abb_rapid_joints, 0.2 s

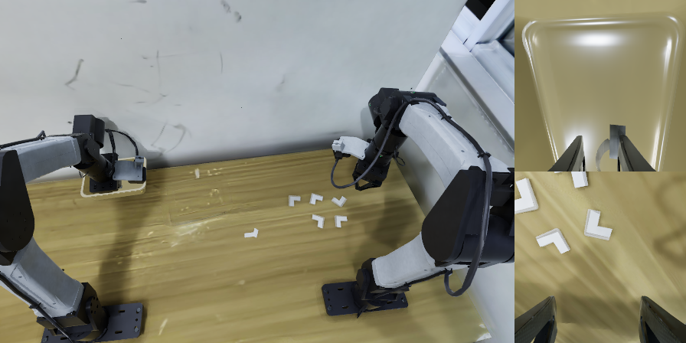R joints -7 89 73 -75 0 -64, 260 -341 139, -2 0 -100, 84 -54 -2, 55. L joints 1 103 60 -33 -1 88, 360 320 27, 25 2 -97, -97 -6 -25, 23. Camera -79 3 729, 54 -11 -84, -10 -99 6
T_ROB_R: MoveAbsJ [-6.6,88.7,73.0,-75.4,0.1,-64.3], vmax, fine, tool0;
T_ROB_R: g_MoveTo 55.5;
T_ROB_L: MoveAbsJ [1.2,102.9,60.1,-32.6,-1.0,87.6], vmax, fine, tool0;
T_ROB_L: g_MoveTo 23.3;

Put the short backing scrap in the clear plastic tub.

T_ROB_R: g_MoveTo 55.8;
T_ROB_L: MoveAbsJ [0.9,100.4,63.2,-38.3,-1.3,87.2], vmax, fine, tool0;
T_ROB_L: g_MoveTo 23.7;
